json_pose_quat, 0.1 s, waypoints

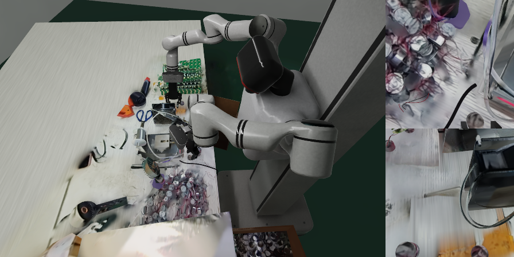R 344 -351 31, 2 34 -94, 100 -5 1, 36. L 258 -45 31, 9 4 -99, 47 -88 1, 37. Camera 265 493 924, -2 -61 -79, -100 3 0
{"right": {"position": [0.344, -0.351, 0.031], "rotation": [0.117, -0.713, -0.680, -0.128], "gripper": 0.036}, "left": {"position": [0.258, -0.045, 0.031], "rotation": [0.009, -0.969, -0.241, -0.050], "gripper": 0.037}}

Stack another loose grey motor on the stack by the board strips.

{"right": {"position": [0.343, -0.344, 0.024], "rotation": [0.118, -0.716, -0.677, -0.124], "gripper": 0.038}, "left": {"position": [0.260, -0.043, 0.024], "rotation": [0.016, -0.968, -0.236, -0.079]}}
